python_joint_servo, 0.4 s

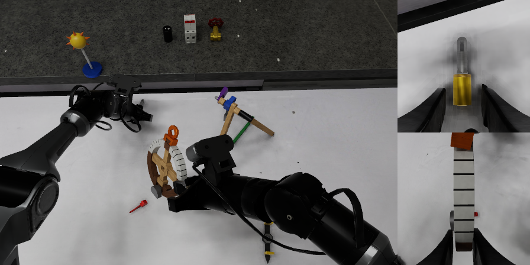R joints 43 80 -60 27 34 9, 250 1 214, 36 64 -67, 42 -76 -50, 14. L joints -14 135 -102 -10 33 11, 542 148 22, 47 -16 -87, -33 -94 0, 32. Camera 91 -23 710, 48 -2 -88, -5 -100 0
right.servo_j([0.756, 1.398, -1.041, 0.474, 0.587, 0.153])
right.gripper.move(0.014)
left.servo_j([-0.236, 2.356, -1.775, -0.166, 0.582, 0.198])
left.gripper.move(0.032)

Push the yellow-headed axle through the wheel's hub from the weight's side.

right.gripper.move(0.000)
left.servo_j([-0.237, 2.379, -1.790, -0.166, 0.573, 0.190])
